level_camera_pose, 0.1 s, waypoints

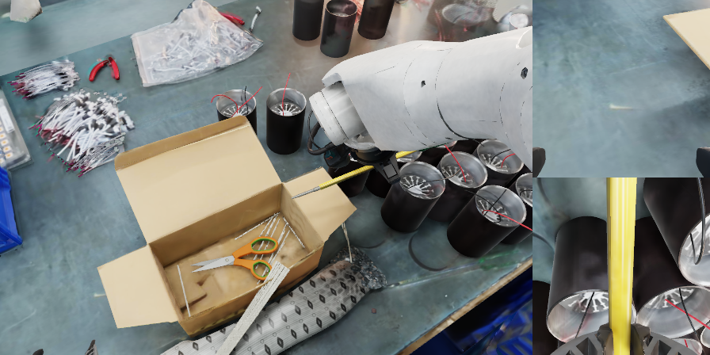R 225 574 433, 42 87 27, -34 -13 93, 11. L -335 693 117, -12 61 78, 99 0 15, 82. Camera 828, 0 83 56, 100 0 0
R556643358542587527466487593011 L416673279488561578599500515082

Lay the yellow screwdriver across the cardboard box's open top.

R523654353534590526458490590000
